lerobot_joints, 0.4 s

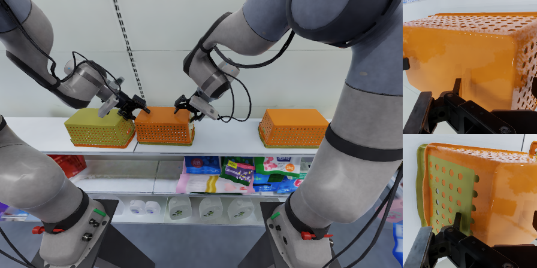R joints 39 13 1 -130 76 151 -28, 434 51 135, 3 64 -77, -3 77 64, 88. L joints -25 0 23 -146 -60 132 46, 440 241 132, 4 -64 -77, 3 77 -64, 88. Camera -210 -63 643, 72 2 -69, 2 -100 -1
{"right_j1.pos": 38.5, "right_j2.pos": 13.2, "right_j3.pos": 0.6, "right_j4.pos": -129.6, "right_j5.pos": 75.7, "right_j6.pos": 150.9, "right_j7.pos": -28.3, "right_grip.pos": 100, "left_j1.pos": -24.7, "left_j2.pos": 0.2, "left_j3.pos": 23.2, "left_j4.pos": -145.7, "left_j5.pos": -59.6, "left_j6.pos": 132.3, "left_j7.pos": 46.1, "left_grip.pos": 100}

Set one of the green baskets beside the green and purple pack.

{"right_j1.pos": 38.5, "right_j2.pos": 12.5, "right_j3.pos": 0.1, "right_j4.pos": -130.5, "right_j5.pos": 75.1, "right_j6.pos": 149.6, "right_j7.pos": -28.1, "right_grip.pos": 100, "left_j1.pos": -23.7, "left_j2.pos": -0.7, "left_j3.pos": 23.3, "left_j4.pos": -146.2, "left_j5.pos": -57.3, "left_j6.pos": 130.2, "left_j7.pos": 45.8, "left_grip.pos": 100}
